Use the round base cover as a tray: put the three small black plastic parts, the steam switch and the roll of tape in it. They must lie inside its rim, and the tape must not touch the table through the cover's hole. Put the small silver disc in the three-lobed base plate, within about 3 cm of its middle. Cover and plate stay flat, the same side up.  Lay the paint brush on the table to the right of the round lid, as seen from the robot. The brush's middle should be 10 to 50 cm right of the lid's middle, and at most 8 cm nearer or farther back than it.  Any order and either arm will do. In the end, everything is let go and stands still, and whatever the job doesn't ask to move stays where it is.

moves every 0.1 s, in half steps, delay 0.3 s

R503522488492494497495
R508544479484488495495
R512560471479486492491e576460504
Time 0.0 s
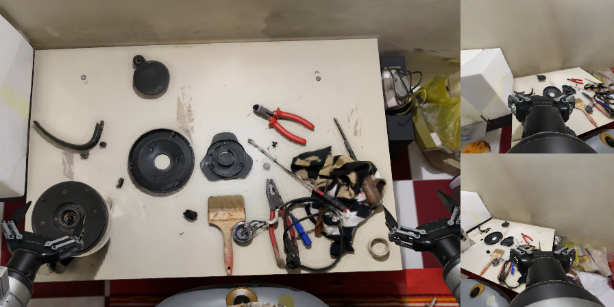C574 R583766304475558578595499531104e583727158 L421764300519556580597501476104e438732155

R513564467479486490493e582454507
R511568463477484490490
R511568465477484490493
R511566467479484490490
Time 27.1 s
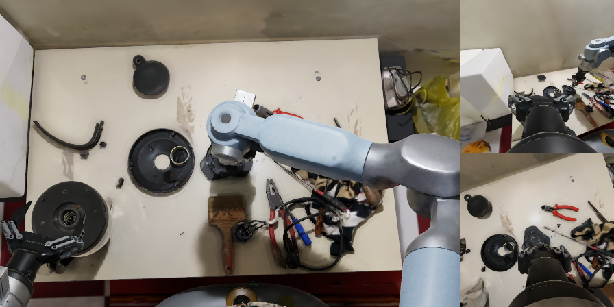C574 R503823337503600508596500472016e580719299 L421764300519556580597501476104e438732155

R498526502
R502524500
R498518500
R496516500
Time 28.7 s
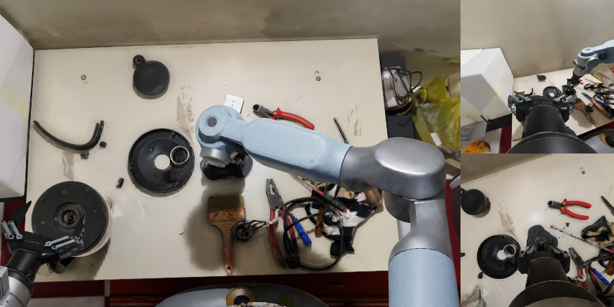C574 R498832338503600508596500473024e574722299 L421764300519556580597501476104e435732156

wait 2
R504470500 L507514513492500501494
R508440501502500498500 L514528523486502505494
R502434504 L518522528488504505495e392472515
R516444501504494502511 L521530534484504505490e287390527
R540450499504492500511 L527552532473504508491
R558454503506492498518 L532566531467506509486e258360639
R550460500506490500512 L532566531465508509490e311388675
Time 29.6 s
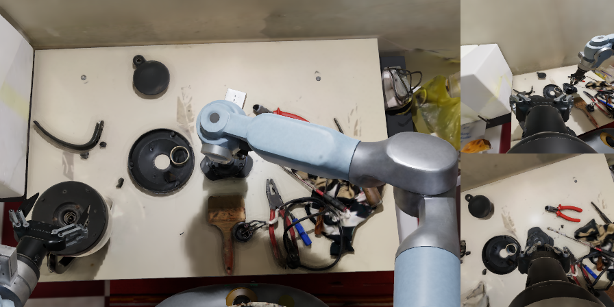C574 R501822338503599510597499474027e579718299 L422768307517563575597501477096e416725164

R554466496506490500517 L523564534467508511485
R554466498506490500512 L519558540471504512489
R552466498506490500518 L515556539471504512484e443456678
R554466500506490498512 L513556539469504512489e463452680
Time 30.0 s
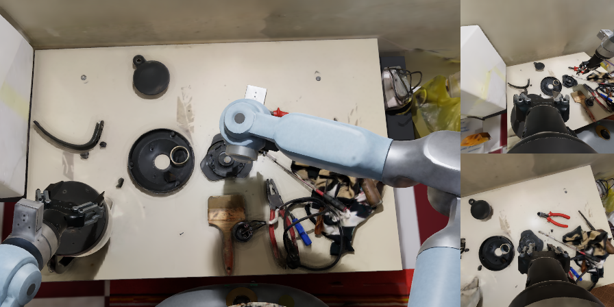C574 R513814339504599514598499479046e591713298 L429781313516580558597500474081e378704189

R556466501506490498518e553456486 L505562537465504513483e483446689
R554466500506490500512e554456482 L501574538459504517487e499432715
R556466501506492500518 L487588537450504522481e516410744
R556468499506492500512 L473602538442504527487e540384778
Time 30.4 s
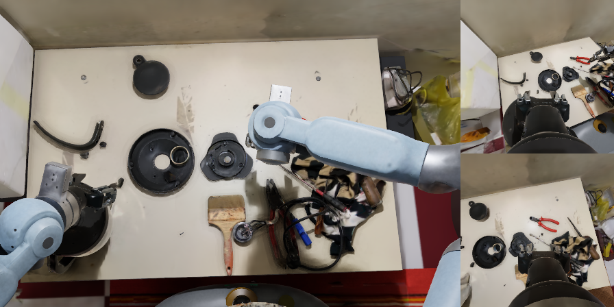C574 R525808339503598518599499486066e603707294 L435790318515589544596498471063e369699218

R554468498506490498517 L453610538439504533484e561374788
R554466498506490498512 L426612542440504541490e583362792
R528478498504494500508 L398584546454504544494e578356745
R508492499500498502512 L375548552470502544494e567356688
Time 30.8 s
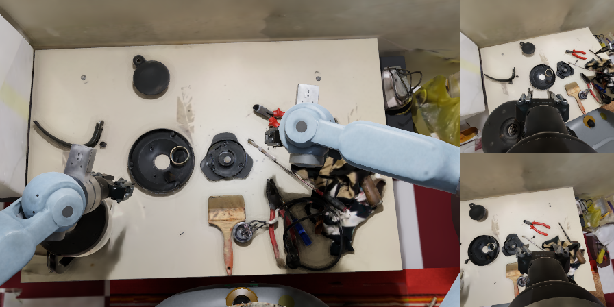C574 R538802340503597523600499492085e613700289 L447801318521594527594488469043e371697240

R512490497502496502510 L373540556481498539495e565384644
R532482501504496500507 L402538548488498529500e558428601
R536480501 L452536526493500515500
R516486499502496500500 L492526503494500503500
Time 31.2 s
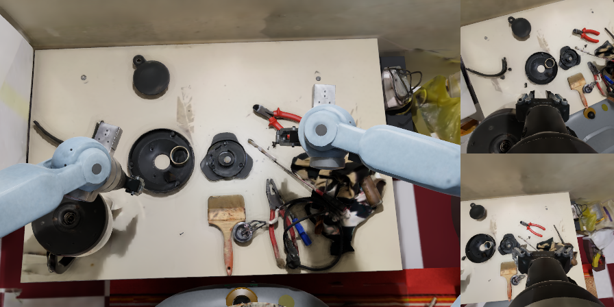C574 R542799339501597525600500495101e619696285 L440814321507600505595495468034e379688266

R504494500 L498522500
R496498498 L500524500e527484532
L500524498e533476537
L492516501
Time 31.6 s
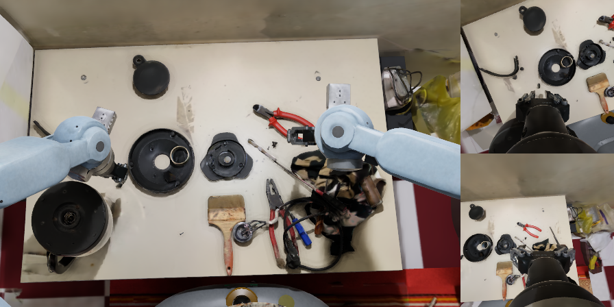C574 R548796340501596526600499497102e623694281 L434819324501600502595500469033e387681278

L492512503
L498512502498500502500e524488524
L500514500e532482531
L498512504
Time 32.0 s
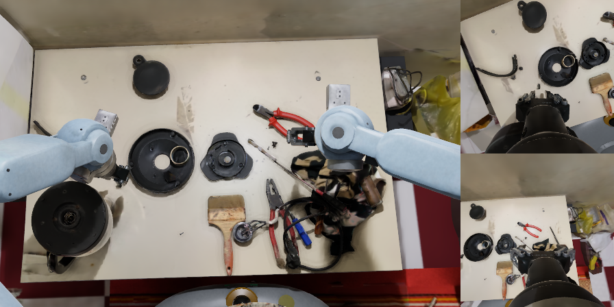C574 R547796340501596526600500497102e623694281 L434823324501600501595500469033e391679283

L494510502
L498506500e515492513
Le513490511
hold
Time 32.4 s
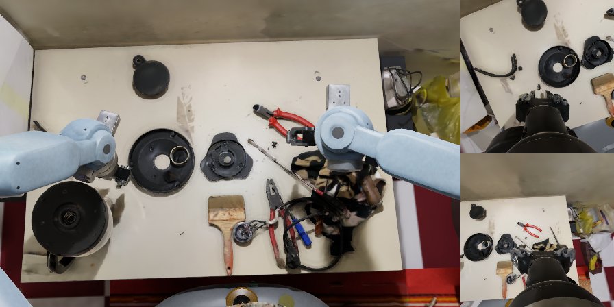C574 R547796340501596526600500497102e623694281 L434825324500600500595500469033e395678286

hold
hold
hold
hold
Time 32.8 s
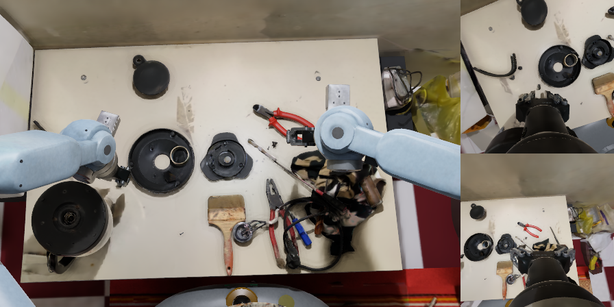C574 R547796340501596526600500497102e623694281 L434826324500600500595500469033e396678288

L502520504
L501538510
L500544506
L500538504e528516522
L500528500e528504522
L498518498
L496508500500500500468
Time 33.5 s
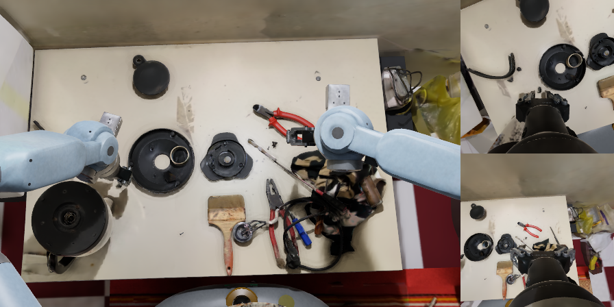C574 R547796340501596526600500497102e623694281 L435833325501600501595500469033e399681290

L500504500498500500468
L500502500500500500478
L500502500500500500489
L500502496500500500489
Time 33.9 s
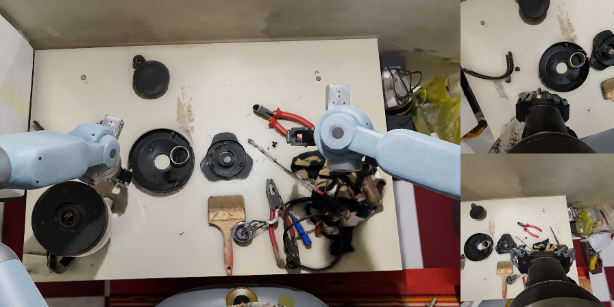C574 R547796340501596526600500497102e623694281 L434835325500600500595500469013e402682292

L500502496500500500489
L500480496
L500458496
L502438502e494444496
L502432504e496438496
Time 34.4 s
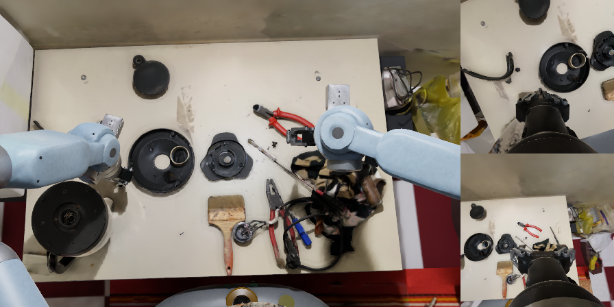C574 R547796340501596526600500497102e623694281 L434835325500600500595500469013e402680292

L502458504
L502484502
hold
hold
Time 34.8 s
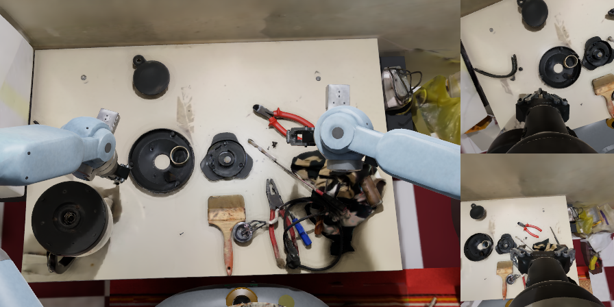C574 R547796340501596526600500497102e623694281 L435824326501600501595500469013e400672291

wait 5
L517500511500502500490
L536498521500504500490
L554498530500506500490
L556498533500506500490e555498537
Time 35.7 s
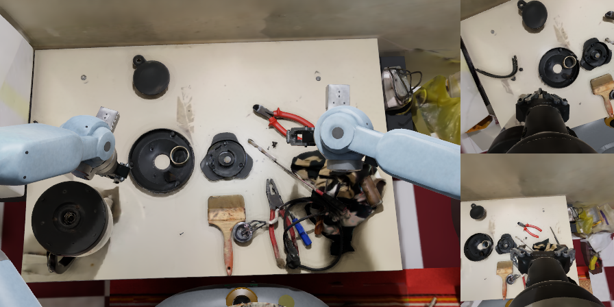C574 R547796340501596526600500497102e623694281 L435824325500600500595500469013e402671292

L534500523e548490528
L523514518
L517526515500502500490
L525528512
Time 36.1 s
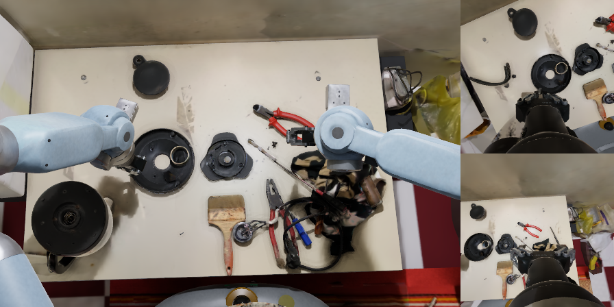C574 R547796340501596526600500497102e623694281 L445823330501600500594499465013e409672297

L515514509e533502517
L508514505e531498515
L500516506
L498520504
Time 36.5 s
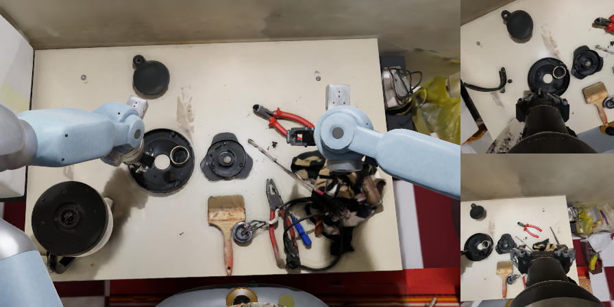C574 R547796340501596526600500497102e623694281 L448827332501600499594499465013e414674300

L502518500
L504514500500502500490
L504512502e523502510
L504514502e527500512
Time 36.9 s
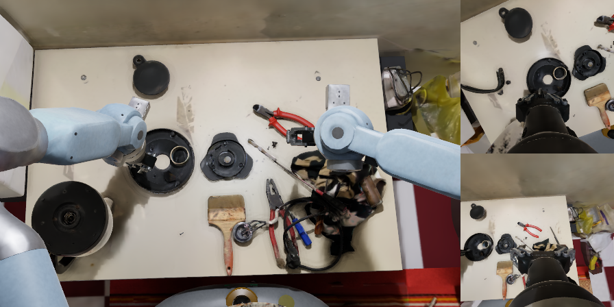C574 R547796340501596526600500497102e623694281 L448830333501600500594499465013e418675301

L500512504
L500508504
L502504500500500500514
L504502500500500500509
